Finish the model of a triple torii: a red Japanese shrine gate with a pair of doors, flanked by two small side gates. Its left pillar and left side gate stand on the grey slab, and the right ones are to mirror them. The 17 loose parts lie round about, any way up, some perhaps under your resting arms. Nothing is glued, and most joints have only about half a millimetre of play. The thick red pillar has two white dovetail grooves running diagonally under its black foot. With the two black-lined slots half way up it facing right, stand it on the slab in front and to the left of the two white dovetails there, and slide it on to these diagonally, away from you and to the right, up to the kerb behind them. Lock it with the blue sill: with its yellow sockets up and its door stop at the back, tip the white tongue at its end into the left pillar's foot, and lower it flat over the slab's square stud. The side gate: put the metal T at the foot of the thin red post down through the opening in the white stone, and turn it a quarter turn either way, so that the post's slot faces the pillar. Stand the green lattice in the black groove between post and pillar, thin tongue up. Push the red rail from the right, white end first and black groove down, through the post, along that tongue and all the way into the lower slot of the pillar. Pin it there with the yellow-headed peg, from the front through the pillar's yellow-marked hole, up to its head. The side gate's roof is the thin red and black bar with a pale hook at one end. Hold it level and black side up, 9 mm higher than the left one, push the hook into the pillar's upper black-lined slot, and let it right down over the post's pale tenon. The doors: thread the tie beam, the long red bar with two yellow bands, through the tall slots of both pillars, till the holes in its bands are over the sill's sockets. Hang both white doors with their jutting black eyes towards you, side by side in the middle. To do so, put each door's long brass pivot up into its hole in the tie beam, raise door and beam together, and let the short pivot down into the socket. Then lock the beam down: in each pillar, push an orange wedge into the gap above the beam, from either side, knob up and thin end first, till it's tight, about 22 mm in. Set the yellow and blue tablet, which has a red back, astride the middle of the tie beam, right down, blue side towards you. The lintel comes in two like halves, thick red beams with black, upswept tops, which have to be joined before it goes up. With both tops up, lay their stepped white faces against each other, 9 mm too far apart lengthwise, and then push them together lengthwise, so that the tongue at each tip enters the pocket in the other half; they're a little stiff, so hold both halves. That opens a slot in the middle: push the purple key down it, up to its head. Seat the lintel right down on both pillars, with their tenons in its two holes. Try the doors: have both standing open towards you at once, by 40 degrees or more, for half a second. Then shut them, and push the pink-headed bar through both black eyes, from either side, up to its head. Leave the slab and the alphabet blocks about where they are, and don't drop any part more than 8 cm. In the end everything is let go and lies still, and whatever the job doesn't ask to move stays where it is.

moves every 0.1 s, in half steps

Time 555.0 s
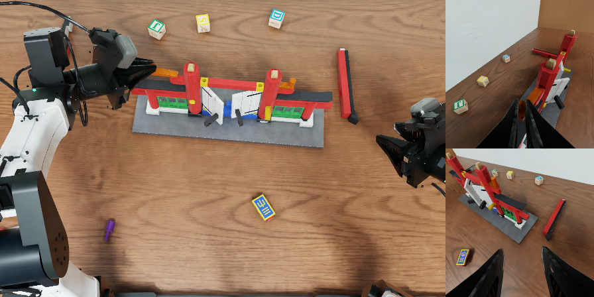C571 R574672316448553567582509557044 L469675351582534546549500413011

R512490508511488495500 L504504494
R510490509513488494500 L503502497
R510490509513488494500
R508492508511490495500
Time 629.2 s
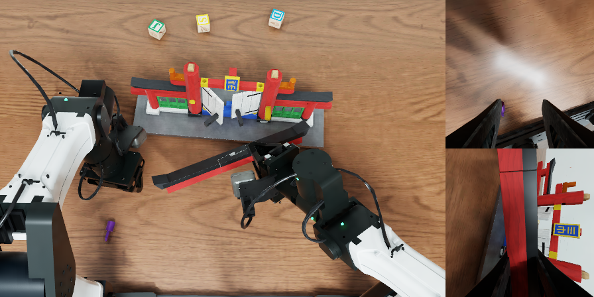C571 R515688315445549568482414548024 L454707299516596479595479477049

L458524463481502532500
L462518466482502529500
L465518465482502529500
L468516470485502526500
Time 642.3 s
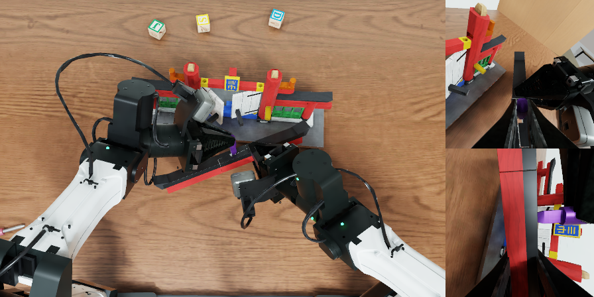C571 R516689315445549568482414548024 L506677315593533514531449420014

L497508499
L497506499
hold
L501494502
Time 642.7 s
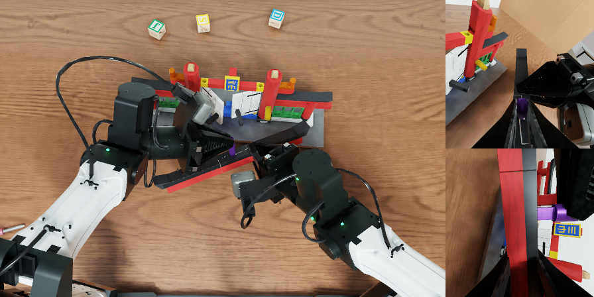C571 R516689315445549568482414548024 L506679314593534515532448421014

L501494502
L501494502
L501494502
L501494502
L501494502
L501494502
L502498499
L501504497
L502508495
L503510492
L502512490
L503512492
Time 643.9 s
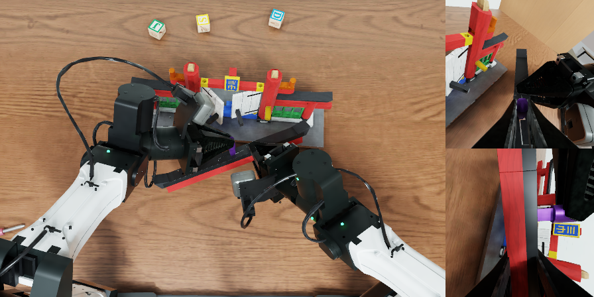C571 R516688315446549568482414548024 L506679314593534516532449420014

L501510493
L501510493
L501510493
L501510493
L501510493
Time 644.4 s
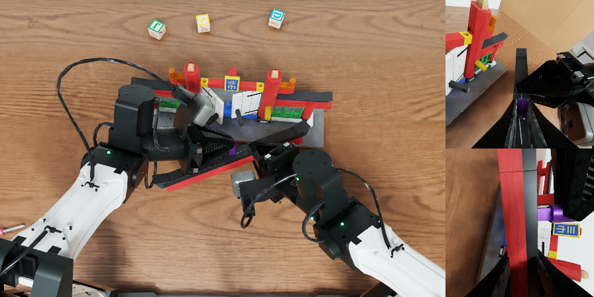C571 R516688315446549568482414548024 L506680314593534515532449420014

L502508495
hold
hold
hold
L501506497
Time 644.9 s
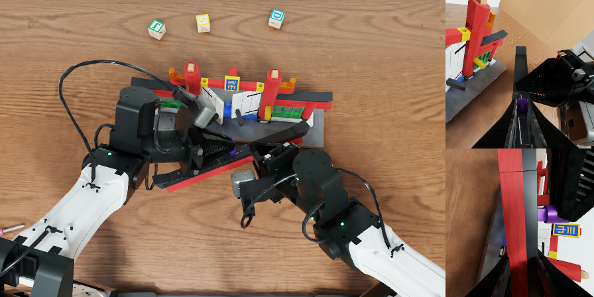C571 R516688315445549568482414548024 L506680313593534515532449420014

L502510495
L501512493
L503514492
L503516492
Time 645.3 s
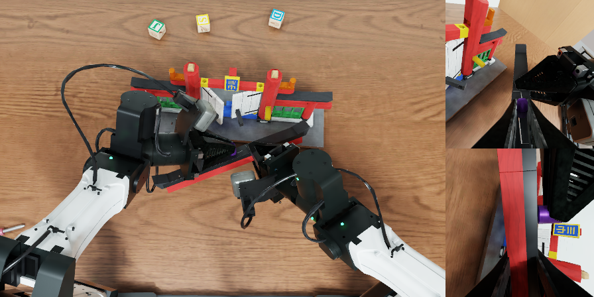C571 R515688315445549568482414548024 L506682313593534515532449420014

L504516494
L502512495
L501510497
L501510497
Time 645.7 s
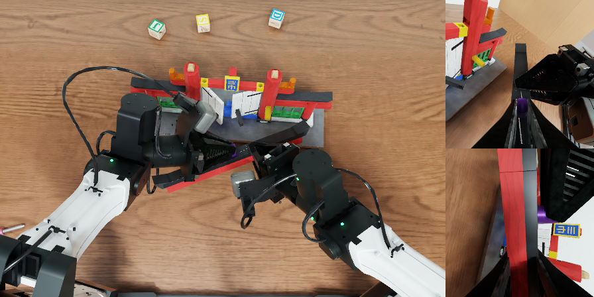C571 R516689315445549568482414548024 L506682312593533516532449420014

L503510497
L501510497
L501510497
L501508497
L501508497
L501508497
L501508497
L501506497
L501506497
L499504498
L499504498
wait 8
L499504498497500499516
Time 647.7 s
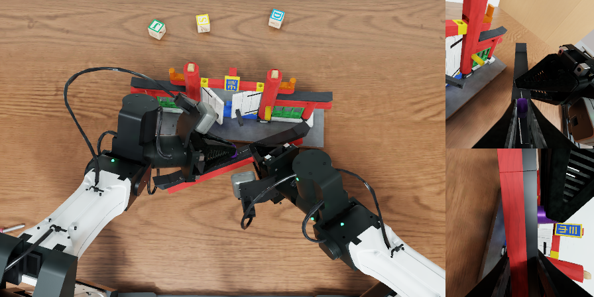C571 R516689315446550568482414548024 L507683312593534515532449420015

L500502500497500499516
L500500500499500498512
L501490502
L499490503
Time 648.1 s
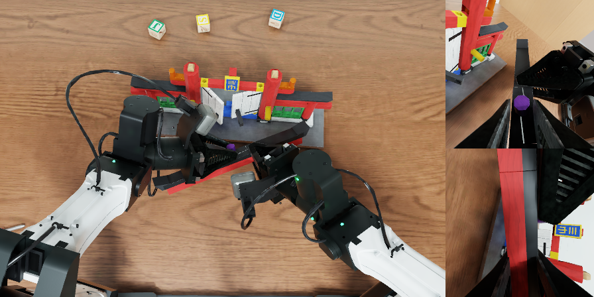C571 R516689314445549568482414548024 L507684312593535515532447422029

L501490502
L501490502
L501490502
L501490502
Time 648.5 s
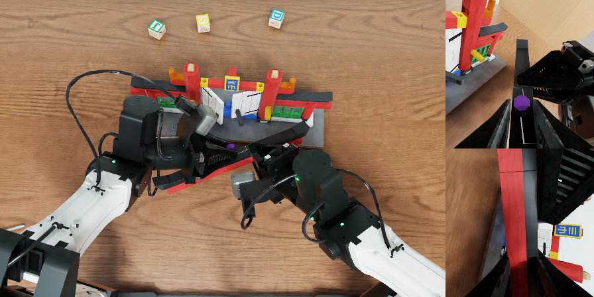C571 R516689314445549568482414548024 L507684312593534515532447421029

L501492502
L501492502
L499492503
L499494503
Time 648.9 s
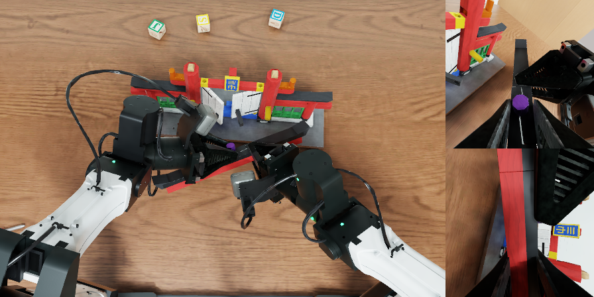C571 R515688315445549568483414548024 L507684311593534514531447421029

L500494504
L500494504
L500494504
L500494504
L499494503
L500494504
L501494502
L501496502
L499494503
L479478502
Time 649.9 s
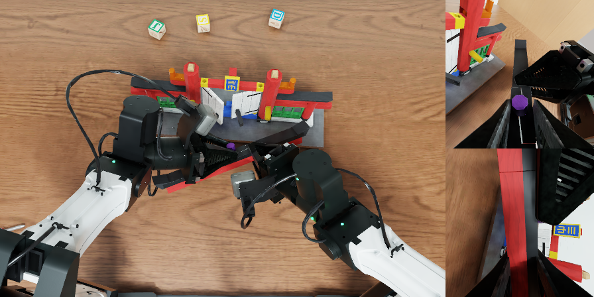C571 R515689315445549568483414548024 L506684311593534514531446422029

L461462499504498500500
L439448504512496503500
L430442508522494506500
L429446511527494506500
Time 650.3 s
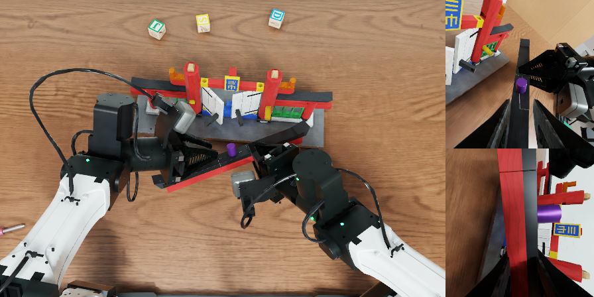C571 R516689315445549568483414548024 L496679310591538519538445426029

L424460511531492511500
L420470512530490515500
L419476515531488517500
L418478518533488521500
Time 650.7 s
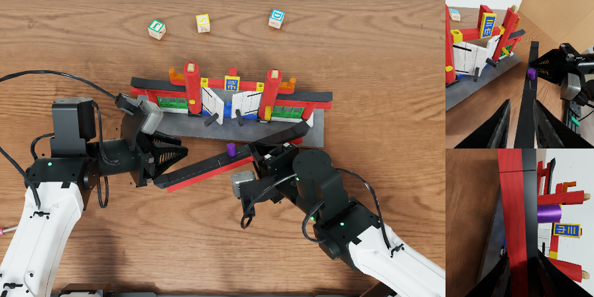C571 R516689315445549568482414548024 L482675311586542530548454426029

L414480517531486522500
L412482518530486524500
L411484516531484526500
L411484516529484527500
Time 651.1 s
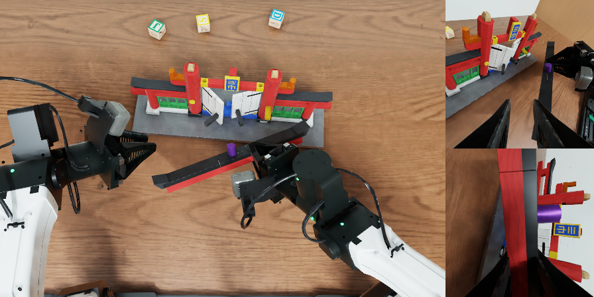C571 R516689315445549568482414548024 L468673312577546543561466428029

L410486514526484526500
L409486515524484527500
L408488513524484527500
L411486512523486527500
